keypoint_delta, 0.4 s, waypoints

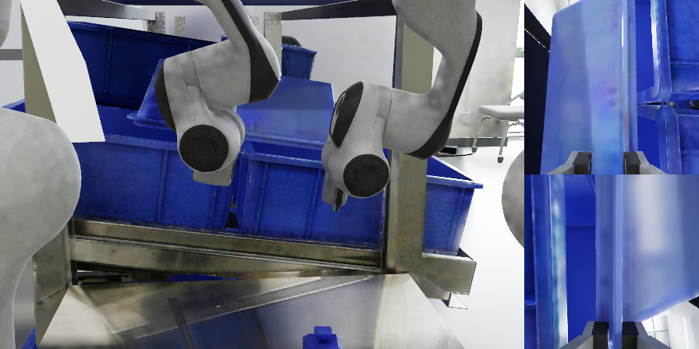R 144 234 1159, -4 4 100, 15 -99 5, 8. L -67 180 1104, 5 4 100, -14 99 -3, 23. Camera 451, 0 24 97, 100 0 0

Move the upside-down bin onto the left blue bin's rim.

R500499500502490501499506500 L551529515507506500509498500
